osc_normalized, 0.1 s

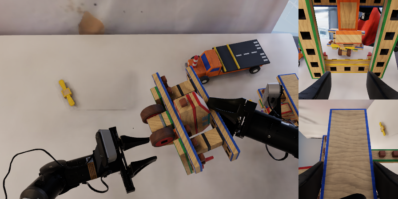R 262 -98 333, 48 87 -15, 4 -20 -98, 63. L 204 50 225, 32 -94 -13, -95 -32 2, 46. Camera 10 47 845, 48 0 -88, -1 -100 0

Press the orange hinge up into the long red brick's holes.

[0.000, 0.000, 0.000, 0.000, 0.000, 0.000, 0.55, 0.000, 0.000, 0.000, -0.005, -0.001, -0.007, 0.06]
